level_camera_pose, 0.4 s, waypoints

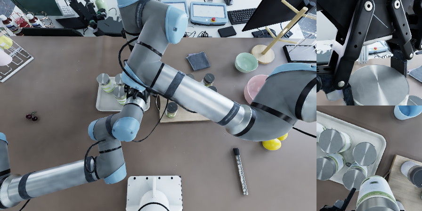R -50 556 347, 5 99 -14, 94 0 35, 65. L -49 603 348, 16 47 87, 98 0 -18, 88. Camera 814, 1 94 34, 100 -1 0
R488639337505599486594500535065 L488651337516547587598500482088

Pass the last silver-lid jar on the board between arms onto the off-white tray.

R488639337505599486594500535024 L488651338516547587598500482026
